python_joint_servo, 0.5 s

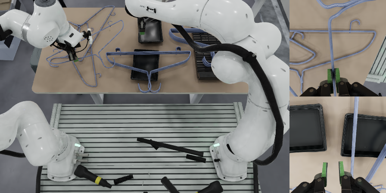R joints 38 26 2 -82 0 108 129, 538 24 151, 0 0 -100, -100 -2 0, 20. L joints -56 -30 46 -148 27 123 44, 402 357 99, 0 0 -100, -96 -29 0, 4. Camera -192 7 945, 42 0 -91, 0 -100 0
right.servo_j([0.661, 0.446, 0.028, -1.440, -0.004, 1.887, 2.259])
right.gripper.move(0.020)
left.servo_j([-0.972, -0.527, 0.798, -2.576, 0.480, 2.140, 0.764])
left.gripper.move(0.004)

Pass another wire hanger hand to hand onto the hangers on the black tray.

right.servo_j([0.658, 0.445, 0.028, -1.442, -0.005, 1.887, 2.258])
left.servo_j([-1.170, -0.415, 0.861, -2.466, 0.416, 2.152, 1.055])
left.gripper.move(0.000)
